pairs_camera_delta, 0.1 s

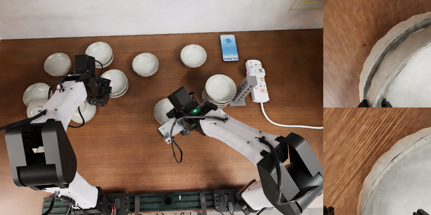R 59 51 772, -21 12 97, -61 -79 -4, 50. L -218 -57 799, 12 3 99, 26 -97 0, 10. Camera 793, -1 -36 -93

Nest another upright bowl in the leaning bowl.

R: position x=+1 y=-2 z=-6 rotation rx=+0.1 ry=+0.0 rz=+0.1 grip=+1 | L: rotation rx=-0.1 ry=+0.0 rz=+0.0 grip=-10
